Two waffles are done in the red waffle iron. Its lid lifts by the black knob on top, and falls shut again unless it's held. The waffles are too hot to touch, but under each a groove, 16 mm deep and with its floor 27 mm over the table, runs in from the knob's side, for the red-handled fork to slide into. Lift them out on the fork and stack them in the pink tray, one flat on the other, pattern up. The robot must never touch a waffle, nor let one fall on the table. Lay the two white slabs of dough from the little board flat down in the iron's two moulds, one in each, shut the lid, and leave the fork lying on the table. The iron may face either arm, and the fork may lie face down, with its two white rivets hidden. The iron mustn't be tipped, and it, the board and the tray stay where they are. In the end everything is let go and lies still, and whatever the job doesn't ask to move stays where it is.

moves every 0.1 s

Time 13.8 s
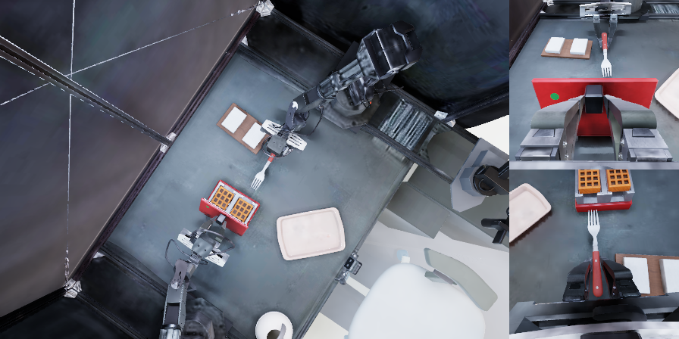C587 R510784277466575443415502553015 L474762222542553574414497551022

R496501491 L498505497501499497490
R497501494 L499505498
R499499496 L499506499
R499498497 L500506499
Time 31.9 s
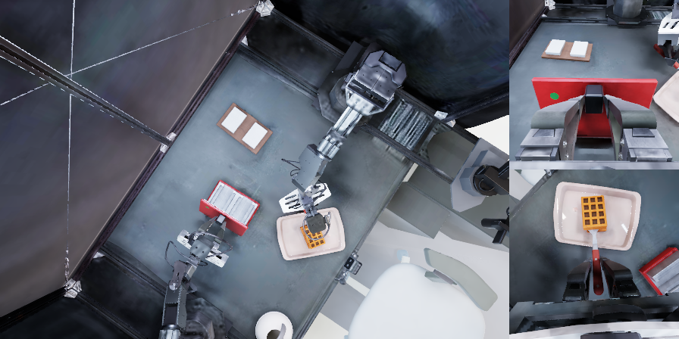C587 R534776232513595471406502466015 L474762222543550575414499550022

R490495515504499503490 L499502499
R488494520 L499502500
R485496526 L499502499
R485500528498501500490 L499502500
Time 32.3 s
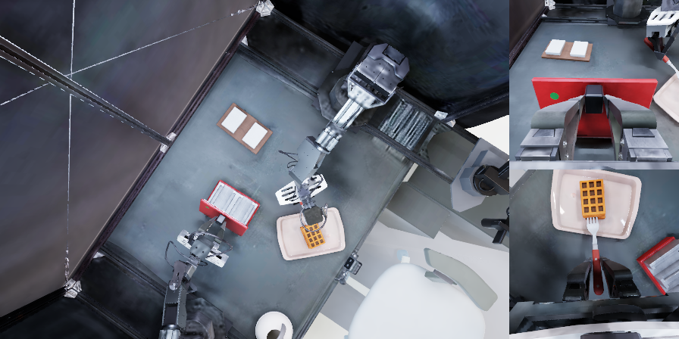C587 R531775239511596473406501465015 L474762222543550575414499550022

R491501519 L499502499
R491488520494501498490 L499502499
R490476524489500496490 L499502499
R491480518491501496490 L499502499
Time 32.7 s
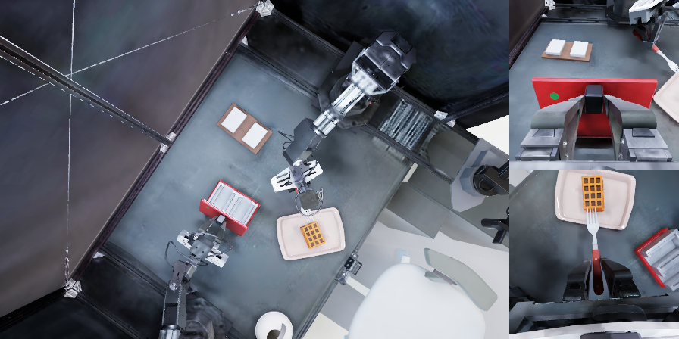C587 R528771246513593466407500464015 L474762222543550575414499550022

R495491509496503498490 L499502499
R502500500 L499502499
R503502498 L499502499
R503502497 L499502499
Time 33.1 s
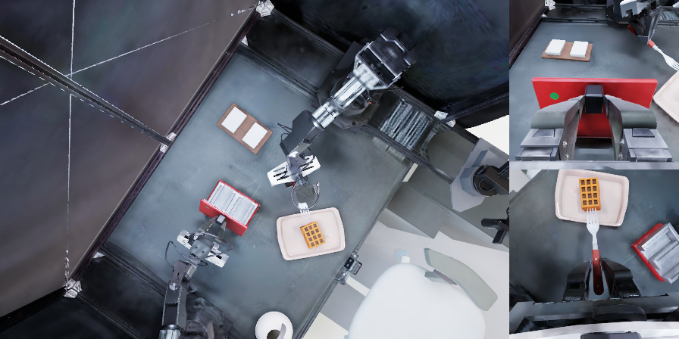C587 R526768249513592462406500467015 L474762222543550575414499550022

R502502497 L499502499
R502502497 L499503499
R501502498 L499502500
L499502499
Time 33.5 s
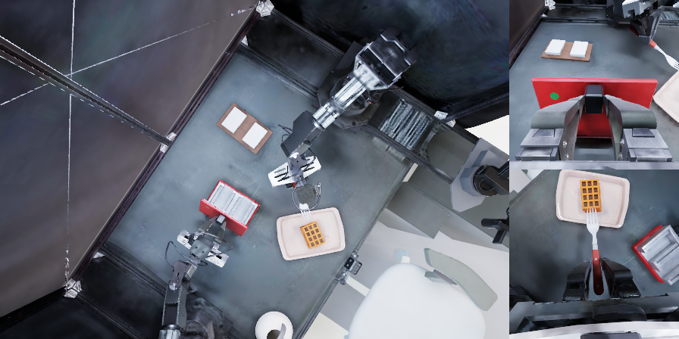C587 R526768249514592462406500466015 L474762222543550575414499550022

R500502500 L499502499
L499502499
L499502499
L499502499
L499502499
L499502500
R491506505495506499490 L499502499
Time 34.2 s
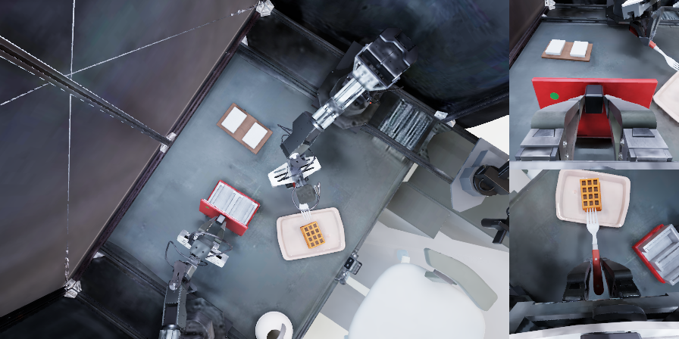C587 R527769249514591462406500467015 L474762222543550575414499550022

R484512511491512499490 L499502499
R476517517488517499490 L499502500
R473518520488519498490 L499502499
R475518519488519498490 L499503499
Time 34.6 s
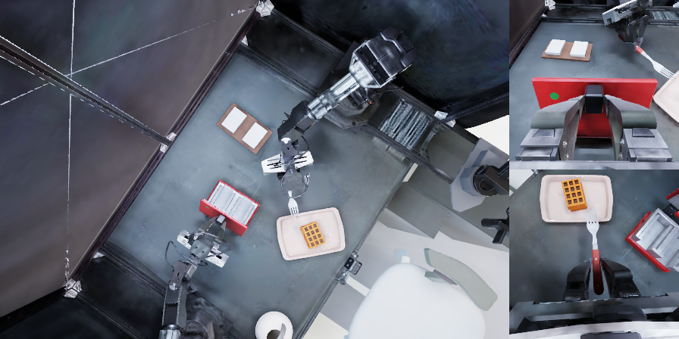C587 R520774254507585447401498484015 L474762222543550575414499550022

R476519518488519497490 L499502499
R476520518488519497490 L499502499
R477522518488519497490 L499502499
R483526515491515498490 L499502499
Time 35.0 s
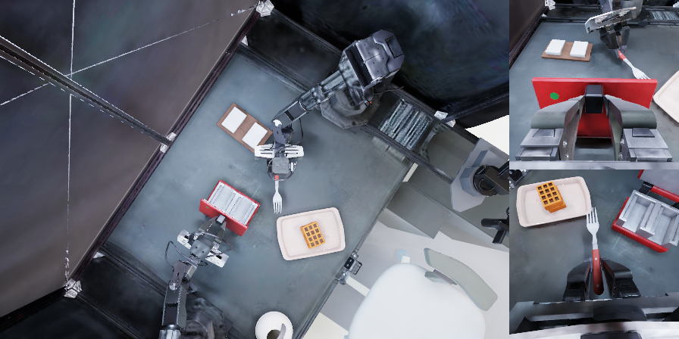C587 R513781261497577436400498502015 L474762222543550575414499550022

R489529511494511498490 L499502500
R495529506497506498490 L499502500
R499528504499503498490 L499502499
R501518503 L499502500
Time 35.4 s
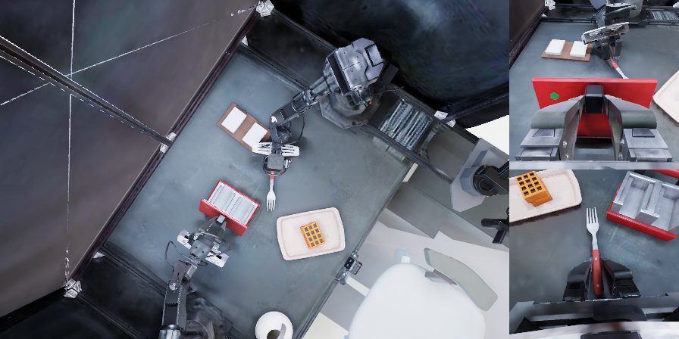C587 R510791263492574433401499510015 L474762222543550575414499550022

R501508503 L499502499
R501502503500501499526 L499502499
R501501503500500499526 L499502499
R502501503500500500520 L499502499
